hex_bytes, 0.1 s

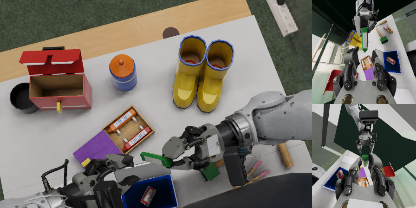R 25 791 102, -90 -15 -40, -27 -53 81, 20. L -52 807 86, 81 33 48, 27 52 -81, 35. Camera 1048, 0 96 27, 100 0 0

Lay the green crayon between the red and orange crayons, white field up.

7FA7FB7F4800800800FFF800800800800800800B54
